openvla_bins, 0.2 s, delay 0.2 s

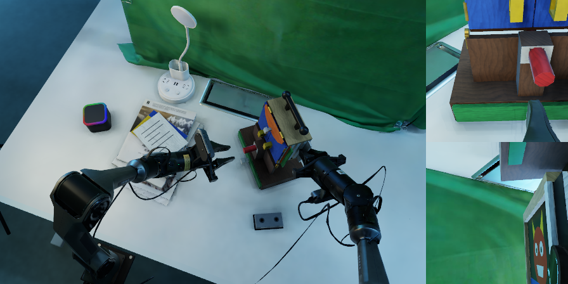R 254 31 904, -29 -46 84, -95 25 -20, 12. L 43 34 962, 88 -12 45, 31 88 -36, 30. Camera 1020, 0 -42 -91

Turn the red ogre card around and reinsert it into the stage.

128 128 128 127 126 129 23 128 128 128 128 128 128 77
